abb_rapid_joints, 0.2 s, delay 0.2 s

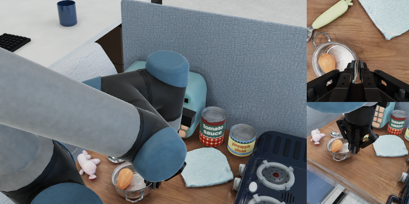R joints -216 -114 153 -125 -85 -36, 267 -6 45, 0 10 -99, 0 -99 -10, 9. Camera -264 -266 647, 75 36 -56, 44 -90 0
MoveAbsJ [-216.3,-113.8,152.7,-125.4,-85.4,-36.3], vmax, fine, tool0;
g_MoveTo 9.0;

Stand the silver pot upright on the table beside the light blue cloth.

MoveAbsJ [-216.2,-112.5,153.3,-127.3,-85.3,-36.2], vmax, fine, tool0;
g_MoveTo 0.3;
